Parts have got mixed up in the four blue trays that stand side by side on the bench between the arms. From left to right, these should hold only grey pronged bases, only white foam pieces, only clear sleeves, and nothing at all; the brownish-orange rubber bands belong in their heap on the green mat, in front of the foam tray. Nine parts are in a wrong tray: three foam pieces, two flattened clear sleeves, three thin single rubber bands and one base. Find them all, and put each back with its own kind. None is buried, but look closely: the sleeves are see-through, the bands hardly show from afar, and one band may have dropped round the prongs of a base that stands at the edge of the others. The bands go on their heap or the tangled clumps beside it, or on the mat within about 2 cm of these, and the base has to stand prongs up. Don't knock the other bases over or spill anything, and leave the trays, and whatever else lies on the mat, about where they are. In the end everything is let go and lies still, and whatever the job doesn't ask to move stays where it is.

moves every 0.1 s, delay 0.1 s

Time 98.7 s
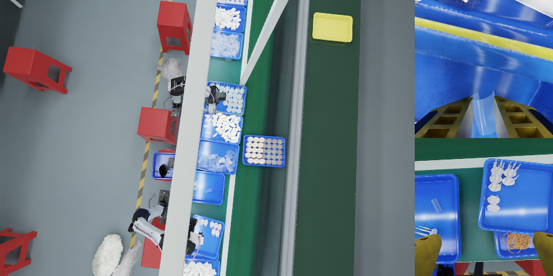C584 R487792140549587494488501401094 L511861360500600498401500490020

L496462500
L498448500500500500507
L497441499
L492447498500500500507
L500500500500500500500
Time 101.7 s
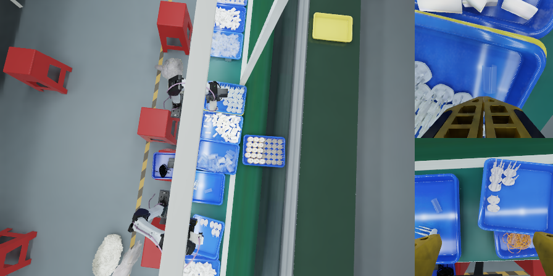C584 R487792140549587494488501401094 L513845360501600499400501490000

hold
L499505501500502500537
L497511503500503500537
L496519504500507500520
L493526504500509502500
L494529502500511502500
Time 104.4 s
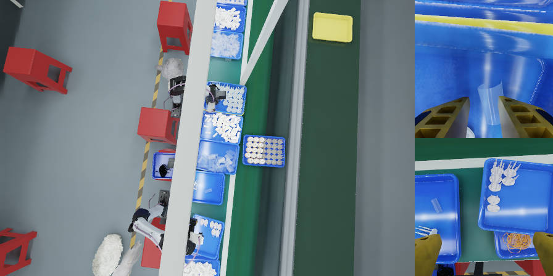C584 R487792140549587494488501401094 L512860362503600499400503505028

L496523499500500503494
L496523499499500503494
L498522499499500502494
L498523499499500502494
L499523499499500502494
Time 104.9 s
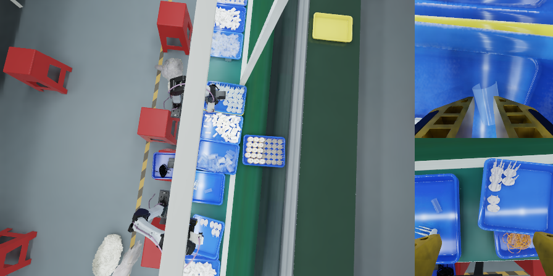C584 R487792140549587494487501401094 L511860362501600499400501505018

L500523499499500501494
L501522499499500501494
L501522499499500501495
L501522499499500501495
L501513499499500501507
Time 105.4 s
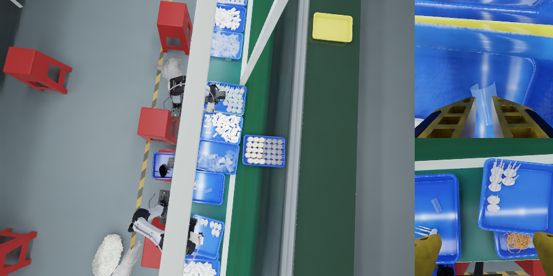C584 R487792140549587494487501401094 L511860362501600499400501505015

L501503499
L501486499
L501469499
L500456499499500501507
L493449498
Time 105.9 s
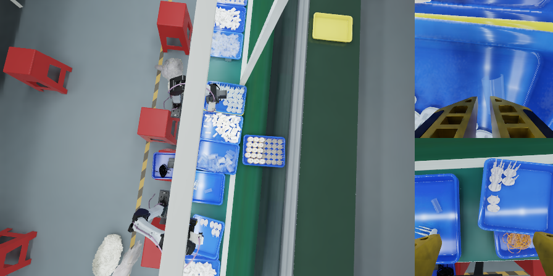C584 R487792140549587494487501401094 L514854362504600500400504505012

L486454498499500505507
L500500500500500500500
L500500500500500500507
L499507500
L500501500500500501507
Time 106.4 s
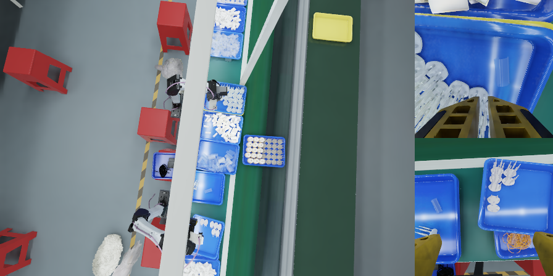C584 R487792140549587494487501401094 L516842362509600500401509505008

L499502500
L498503500500500502507
L498503500
L498503500500500502507
L498503500
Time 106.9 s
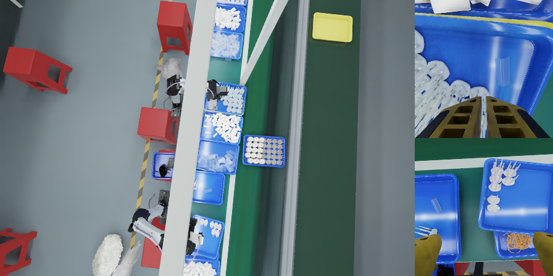C584 R487792140549587494487501401094 L517842362510600500401510505004

L498503500500500502507
L498503500
L498502500500500502507
L499502500
L499502500500500501507
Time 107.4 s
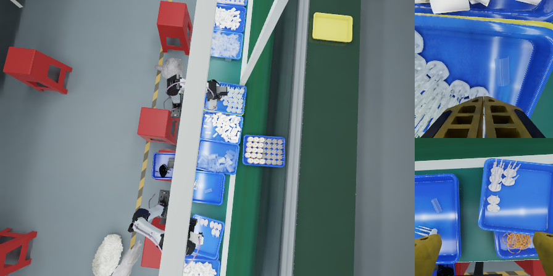C584 R487792140549587494487501401094 L516842362509600500401509505000

L499502500
L499503500
L499503500
L497506499500500502538
L496508499500499503538
L494510499500499504521
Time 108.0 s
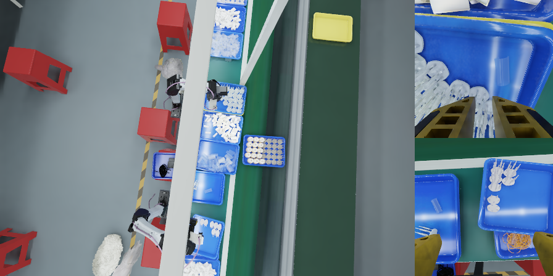C584 R487792140549587494487501401094 L517842362509600500401509505027

L492512499500499505500
L492512498500499505500
L490514498499499506500
L489516498499498506500
L488518497499498507500
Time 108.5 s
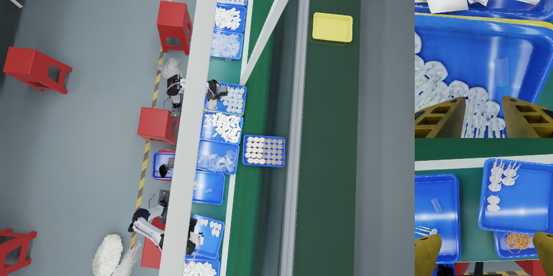C584 R487792140549587494487501401094 L516843362508600500400508505038

L488518497499498507500
L490515497499498506500
L491515497499498506500
L491515497499498506500
L490517497499497506500
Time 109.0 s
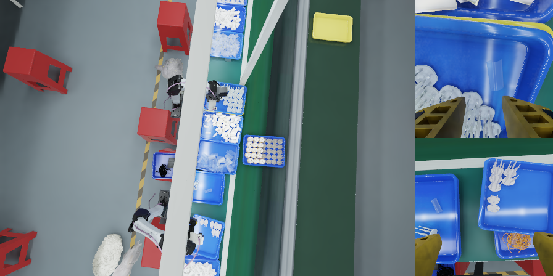C584 R487792140549587494487501401094 L514846362504600500400504505038

L489518496499497507500
L491515496499498505500
L493515497499498504500
L493516497499498503500
L493517497499498503500
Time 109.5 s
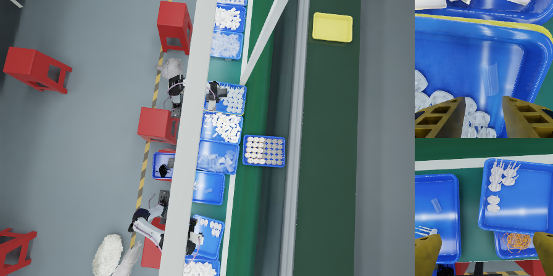C584 R487792140549587494487501401094 L513849362500600500400500503038

L493518497499498503500
L495515497499499503500
L496516497
L496516497
L495518497
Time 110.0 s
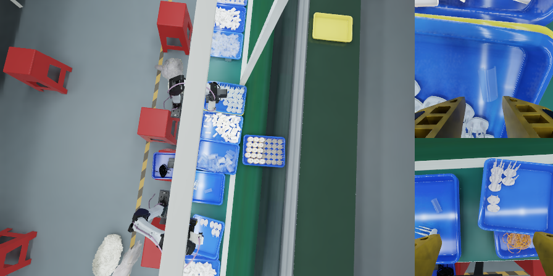C584 R487792140549587494487501401094 L512852362500600500400500503038

L495518497
L495515497
L496515497
L495516496
L495518497
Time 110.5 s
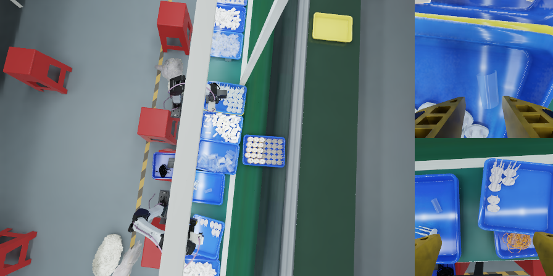C584 R487792140549587494487501401094 L512855362500600500400500503038

L494518497
L495517497
L496517497
L496516497
L495517497
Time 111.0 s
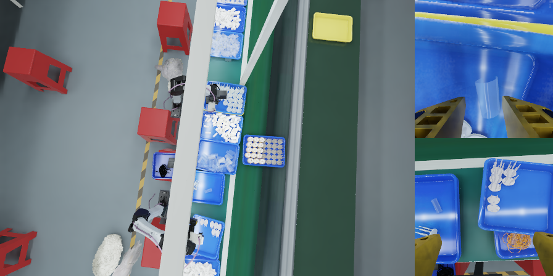C584 R487792140549587494487501401094 L512858362499600500400499503038

L494517497
L494517497
L494517497
L495517497
L495517497
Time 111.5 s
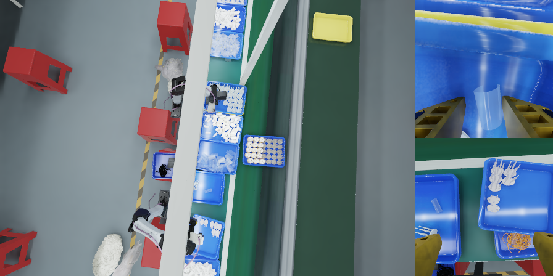C584 R487792140549587494487501401094 L512861362499600500400499503038

L500500500500500500500
L500500500
hold
L502501499
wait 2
L500502499
L499504499500499499500
L498506499499498498500
L497508499499497496495
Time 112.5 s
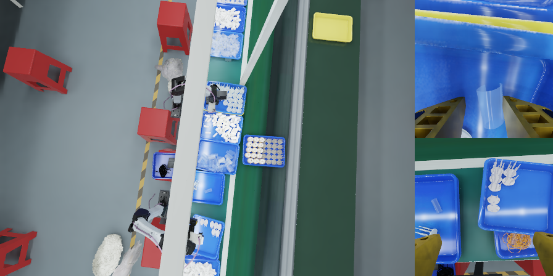C584 R487792140549587494487501401094 L513861362500600500400500503038

L494509499499496496495
L493509499499496497495
L493509499499497499495
L493509499499497500495
L493509499499498501495
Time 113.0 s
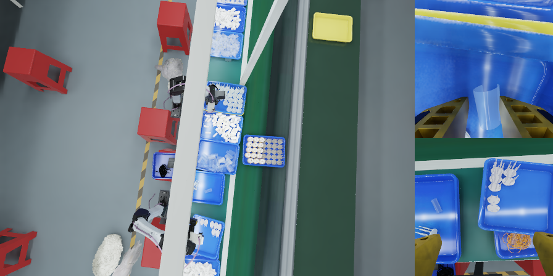C584 R487792140549587494487501401094 L512861362504600500400504502030

L494509499499498501495
L495509499499498501495
L496509499499498500495
L497508499499498500495
L497508499499498500495
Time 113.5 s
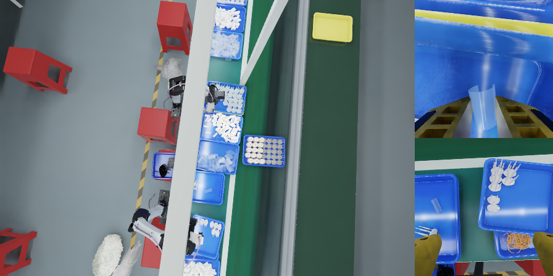C584 R487792140549587494487501401094 L511861362503600500400503502022

L498508499499498499495
L498508499499498499495
L499508499499498499495
L499508499499498499508
L499508499
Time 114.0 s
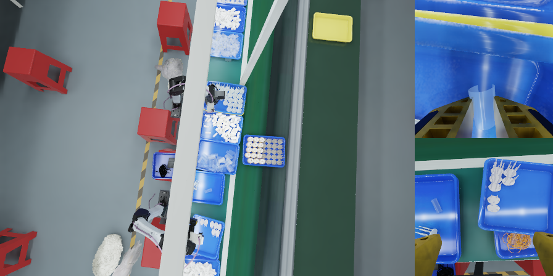C584 R487792140549587494487501401094 L511861362503600500400503502019

L499508499
L499508499
L499508499
L499508499
L499508499
L499508499
L499503499
L499498499
L499489499499498500500
L499481499
L500469499499498501500
L498462499499498502500
L494458498499498503500
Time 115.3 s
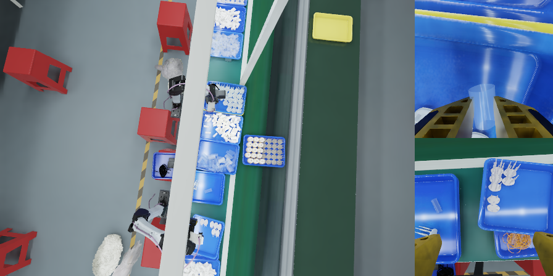C584 R487792140549587494487501401094 L513856363504600500400504502019

L490458498499498505500
L487462498499498506500
L487466498499498506500
L486478498499498505500
L487488498499498504500
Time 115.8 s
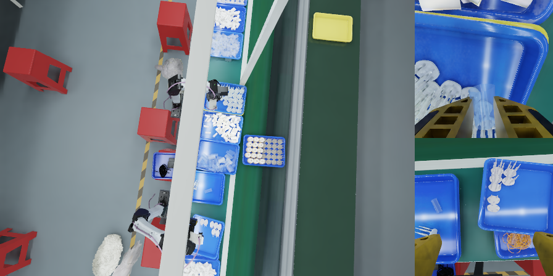C584 R487792140549587494487501401094 L514841363502600500400502501019

L488495498499498503500
L492496498
L494496499
L495496499
L495496499
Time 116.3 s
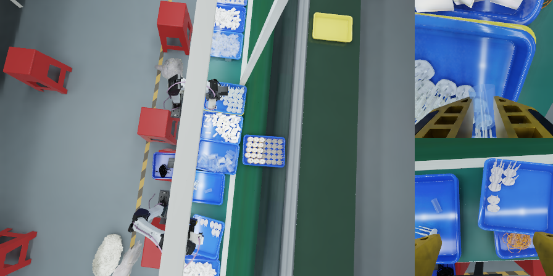C584 R487792140549587494487501401094 L512840362499600500400499501019

L495496498
L495496499
L495496499
L496496499
L495496498
L496496498
L496496499
L496496499
L496496498
L496496498
L496496499
L496496499
L496496499
L496496498
L496496499
L496497499
L496497499
L496498499
L495498485499500500500
L493498471499501500500
L491498451499505500500
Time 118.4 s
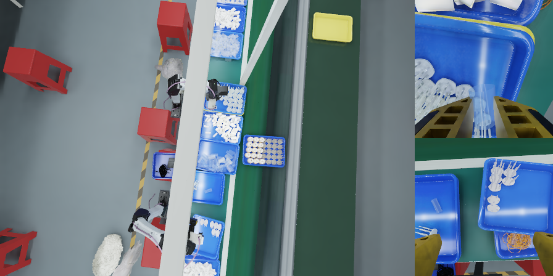C584 R487792140549587494487501401094 L512840361500600500400500501019

L488499436499508501500
L485500426500510501500
L485501422500511501500
L487501420500513501500
L490501420500514501500
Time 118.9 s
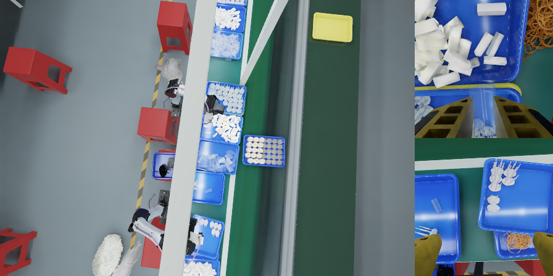C584 R487792140549587494487501401094 L508838333501600499402501521019

L490503421500515502500
L489504421501516502500
L489506421501516502500
L488509421501517502500
L487518424501517502500
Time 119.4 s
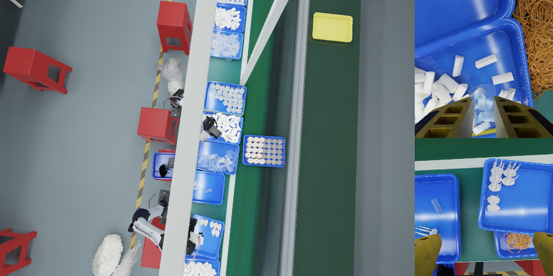C584 R487792140549587494487501401094 L505838298501600498411502546019

L487526427502517502500
L488539441502515502500
L491549452502513502500
L494553471502511502500
L499551479500510501500
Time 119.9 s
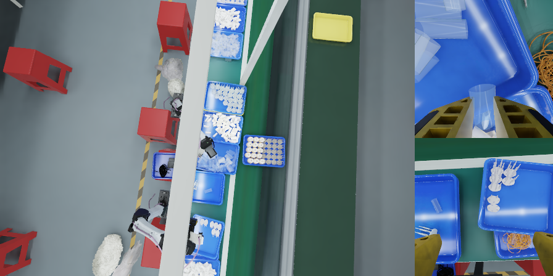C584 R487792140549587494487501401094 L501851273499600501423499564019

L501543486498507500500
L499538492499505500500
L497529494499504500500
L496521495500503500500
L496515496500503501516
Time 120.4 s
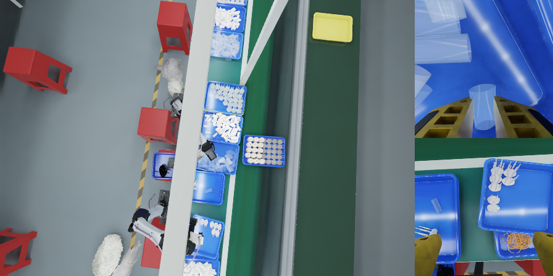C584 R487792140549587494487501401094 L502862270500600500426500568019

L495512497501502501516
L494512499501502501509
L494512499501502502500
L494512500502502502500
L494512500502502502500
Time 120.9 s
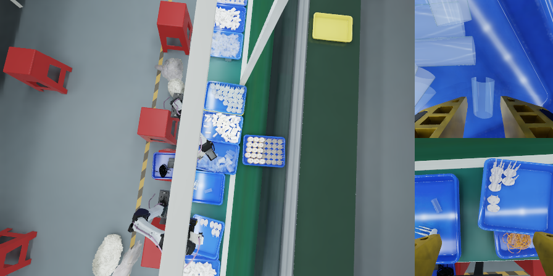C584 R487792140549587494487501401094 L502863269501600498427501568034

L494512500502502502500
L494512500502502502500
L494512500502502502500
L494512500502502502500
L494511500
L495507500
L497504500
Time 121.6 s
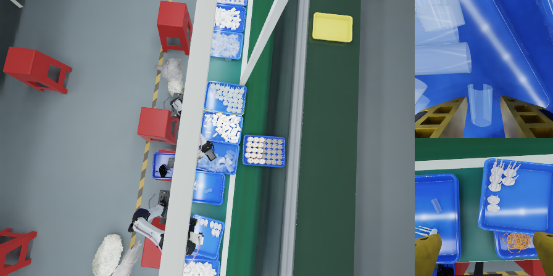C584 R487792140549587494487501401094 L501865269499600500428500569034

L499502500
L499502501
L499502501
L498502501
L498502501
L498502501
L498501501
L499501501
L498501501
L498501501
L499501501
L499501501
L498501501
L498501501
L499501501
L498501501
L498501501
L499501501
L498489500499499502500
L498477500498499503500
L496460491493496507516
L494445481488494510516
L488443462482490515509
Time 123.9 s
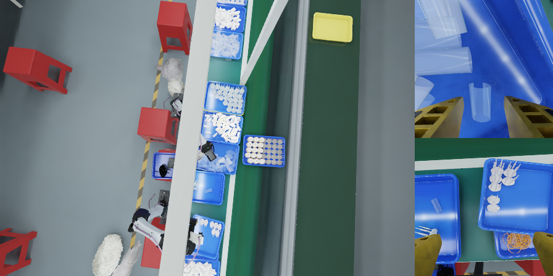C584 R487792140549587494487501401094 L500860267497600497428499569045

L481449450479487520500
L475467439477485524500
L470484435476484528500
L467493429474484528500
L469492420470484526500
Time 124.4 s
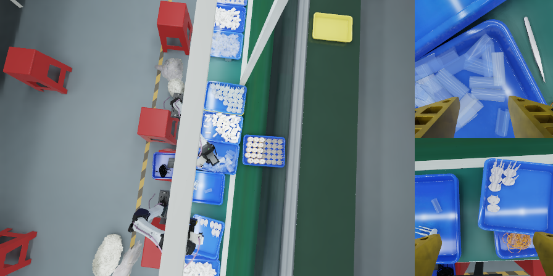C584 R487792140549587494487501401094 L496846246480593469418502558050

L474488415467485522500
L479488416467485520500
L484490422471487516500
L488490428473489513500
L491489438477491510500
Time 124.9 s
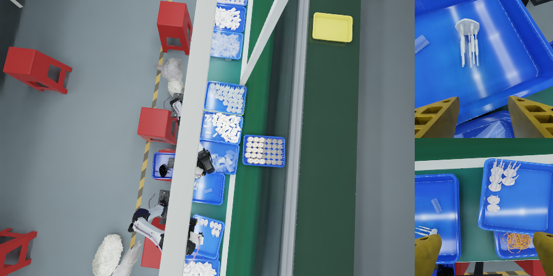C584 R487792140549587494487501401094 L486847219469572438410498543050

L493488447481493508500
L497490460486495506500
L499490468489497503500
L502486478491498501500
L503482485492499500500
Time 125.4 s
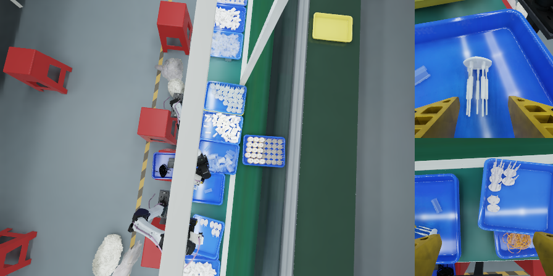C584 R487792140549587494487501401094 L482850205469562428407496537050

L503482489493499500500
L503483490493499500500
L502485491494500500500
L502485491494500500500
L502485491494500500500
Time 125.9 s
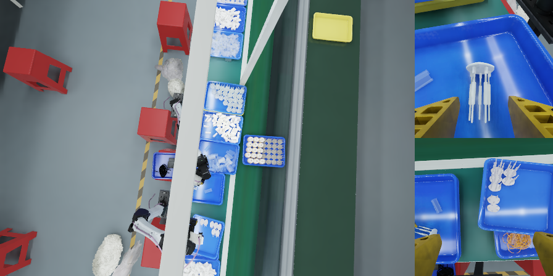C584 R487792140549587494487501401094 L483850204469560426407496536050

L502486492494500500500
L501487492494500500500
L501488492495500500500
L502488492495500500500
L501488493495500500500
L501488493495500500500
L501488493495500500500
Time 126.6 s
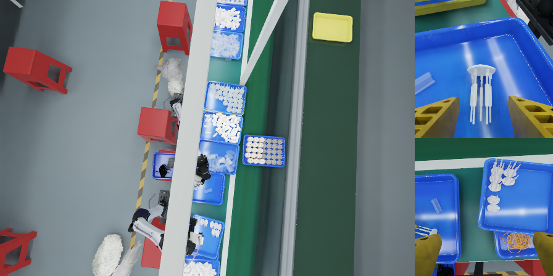C584 R487792140549587494487501401094 L483849203470560426407497536050

L501488493495500500500
L501488493495500500500
L501488493495500500500
L501489493495500500500
L501489494495500500500
L501490495496500500500
L500492496497500500500
L500492497
L500492497
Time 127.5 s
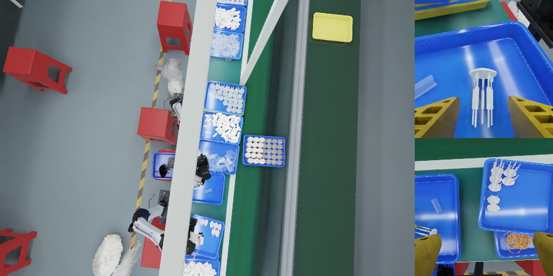C584 R487792140549587494487501401094 L483848203470558425407497535050

L500492497
L500492497
L499498492497501500500
L497504488497502500500
L496514485497503499500
L494526487499504500500
L494530490
L496526492
